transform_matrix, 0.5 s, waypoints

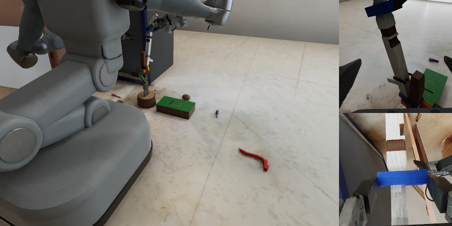R 498 4 489, -6 85 -52, -94 12 31, 58. L 423 68 454, 54 -79 -28, -82 -57 2, 101. Camera -670 -640 755, 76 33 -56, 40 -92 0
right matrix: -0.325 -0.944 -0.057 0.498 -0.505 0.122 0.855 0.004 -0.800 0.307 -0.516 0.489; gripper: 0.058
left matrix: 0.170 -0.824 0.541 0.423 -0.217 -0.567 -0.795 0.068 0.961 0.018 -0.275 0.454; gripper: 0.101

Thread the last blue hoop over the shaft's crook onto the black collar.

right matrix: -0.326 -0.944 -0.056 0.491 -0.506 0.124 0.854 0.003 -0.799 0.306 -0.517 0.477; gripper: 0.017
left matrix: 0.169 -0.824 0.541 0.424 -0.216 -0.566 -0.795 0.069 0.962 0.017 -0.274 0.454
